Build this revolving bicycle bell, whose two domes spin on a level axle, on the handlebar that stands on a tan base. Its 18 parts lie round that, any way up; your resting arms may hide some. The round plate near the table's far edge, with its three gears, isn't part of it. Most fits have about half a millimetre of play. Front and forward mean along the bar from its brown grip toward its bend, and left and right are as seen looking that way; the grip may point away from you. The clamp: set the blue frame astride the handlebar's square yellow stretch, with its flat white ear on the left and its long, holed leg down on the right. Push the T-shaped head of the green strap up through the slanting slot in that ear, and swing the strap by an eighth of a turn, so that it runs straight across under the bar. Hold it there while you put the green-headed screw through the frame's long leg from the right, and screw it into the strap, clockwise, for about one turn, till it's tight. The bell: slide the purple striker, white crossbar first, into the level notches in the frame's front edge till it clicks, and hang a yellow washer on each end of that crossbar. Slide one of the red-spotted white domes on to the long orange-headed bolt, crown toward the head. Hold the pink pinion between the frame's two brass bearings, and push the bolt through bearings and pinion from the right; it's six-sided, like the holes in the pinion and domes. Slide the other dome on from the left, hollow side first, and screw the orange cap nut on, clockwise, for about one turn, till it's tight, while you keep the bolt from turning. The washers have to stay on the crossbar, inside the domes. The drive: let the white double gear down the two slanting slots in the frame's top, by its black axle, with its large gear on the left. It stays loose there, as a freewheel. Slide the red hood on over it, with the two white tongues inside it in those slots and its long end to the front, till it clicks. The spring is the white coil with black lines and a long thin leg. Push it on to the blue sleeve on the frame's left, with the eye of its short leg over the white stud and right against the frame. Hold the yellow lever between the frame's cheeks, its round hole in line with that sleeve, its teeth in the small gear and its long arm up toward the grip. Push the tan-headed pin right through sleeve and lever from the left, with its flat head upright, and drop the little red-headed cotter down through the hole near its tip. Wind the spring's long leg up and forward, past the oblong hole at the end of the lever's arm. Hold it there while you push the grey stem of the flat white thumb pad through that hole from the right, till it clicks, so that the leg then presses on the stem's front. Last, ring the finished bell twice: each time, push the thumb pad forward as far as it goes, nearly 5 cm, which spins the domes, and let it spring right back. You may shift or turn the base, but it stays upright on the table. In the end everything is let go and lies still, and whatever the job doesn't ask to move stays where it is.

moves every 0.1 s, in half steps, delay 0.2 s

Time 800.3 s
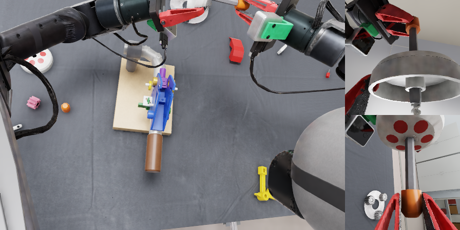C566 R556591344434534567504413549020 L537587343587451500506511599084

L516506503
L514506503
L512506505
L512506505
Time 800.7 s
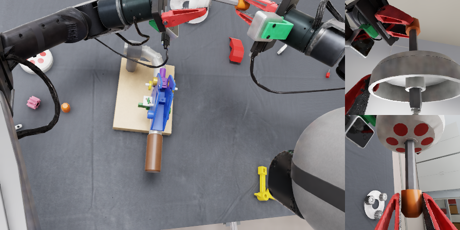C566 R556591344434534567504413549020 L538587343587451500506511599084

L512506505
L512506505
L510506507
L508506507
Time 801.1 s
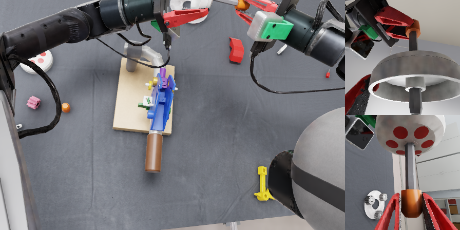C566 R556591344434534567504413549020 L539587343587451500506511599084

L508506505
L508506505
L508506505
L506506504
L502504504
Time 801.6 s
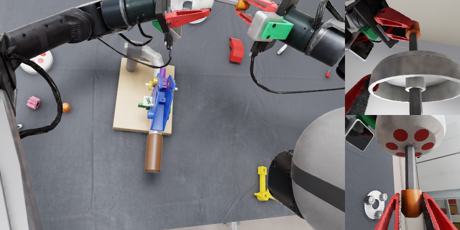C566 R556591344434534567504413549020 L540587343587451500506511599084

L498504504
L498504504
L498504502
L498504502
L498504502
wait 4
L500498502500500500514
L498496500502500500508
